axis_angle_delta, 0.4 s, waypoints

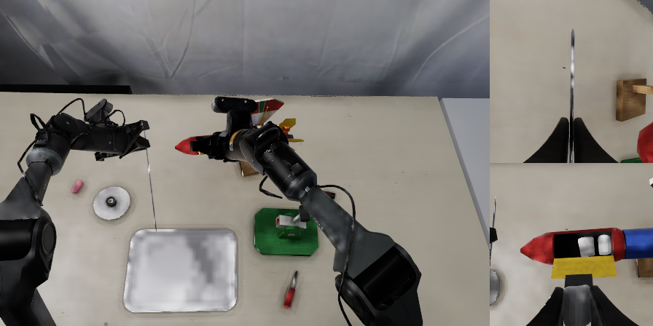R 418 11 238, 50 33 -80, 19 -94 -27, 18. L 480 201 139, 37 -54 -76, 15 -77 62, 2. Camera -4 -3 926, 48 -5 -88, -2 -100 4

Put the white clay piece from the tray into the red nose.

right position: 4.3 1.9 -1.5; rotation: 0.68 0.66 0.32 1.6; gripper: 1.4
left position: 0.0 0.0 0.0; gripper: 0.0
